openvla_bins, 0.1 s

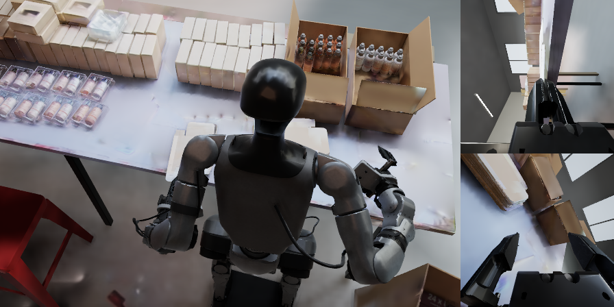R 356 19 1094, -12 -60 79, 54 -71 -46, 80. L -143 72 1179, 21 -82 53, 0 54 84, 2. Camera 1034, 0 -55 -84

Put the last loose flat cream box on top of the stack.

128 128 128 128 128 128 255 129 124 122 128 129 128 0
